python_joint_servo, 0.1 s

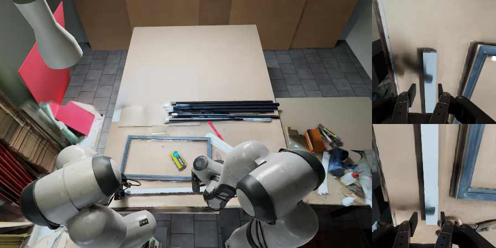R joints 23 1 4 -166 -37 155 -29, 265 -138 44, 0 -28 -96, 100 2 -1, 43. L joints 23 -1 2 -169 -41 155 -27, 254 344 45, 0 -30 -96, 100 2 0, 43. Camera -87 2 1205, 55 2 -83, 0 -100 -2
right.servo_j([0.408, 0.018, 0.065, -2.903, -0.654, 2.706, -0.505])
right.gripper.move(0.043)
left.servo_j([0.399, -0.010, 0.034, -2.947, -0.715, 2.711, -0.476])
left.gripper.move(0.043)

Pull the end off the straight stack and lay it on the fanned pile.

right.servo_j([0.395, 0.115, 0.040, -2.869, -0.775, 2.761, -0.413])
left.servo_j([0.385, 0.098, 0.021, -2.902, -0.847, 2.756, -0.358])
